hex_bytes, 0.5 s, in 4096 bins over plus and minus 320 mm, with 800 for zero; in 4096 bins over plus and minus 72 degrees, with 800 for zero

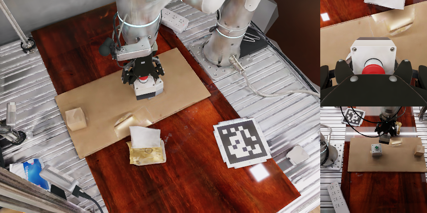R -40 726 468, 0 100 -1, -96 0 -27, 71. Camera 893, 2 89 46, 100 -3 0

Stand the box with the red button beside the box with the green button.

8A86F38247FC7F8696AF2
